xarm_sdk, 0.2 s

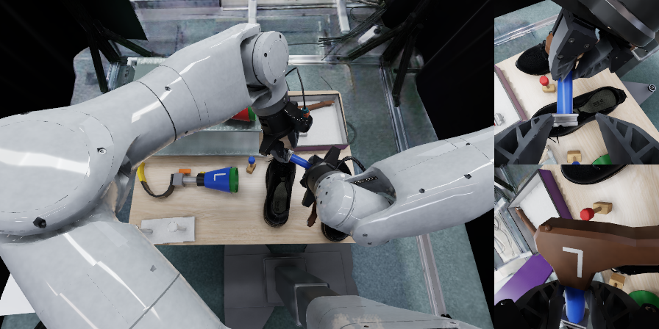R 352 43 228, 56 2 -83, -75 43 -50, 21. L 375 96 268, -30 -37 -88, -85 53 7, 42. Camera 165 202 792, 32 0 -95, -1 -100 0
right.set_servo_cartesian([351.8, 42.7, 228.1, -148.7, 15.0, -110.6])
right.set_gripper_position(230)
left.set_servo_cartesian([375.3, 95.8, 268.2, 175.5, -28.4, -119.7])
left.set_gripper_position(449)

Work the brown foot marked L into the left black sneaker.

right.set_servo_cartesian([348.8, 44.8, 232.8, -147.9, 15.1, -109.6])
right.set_gripper_position(0)
left.set_servo_cartesian([376.3, 95.1, 269.9, 175.5, -28.5, -118.7])
left.set_gripper_position(448)
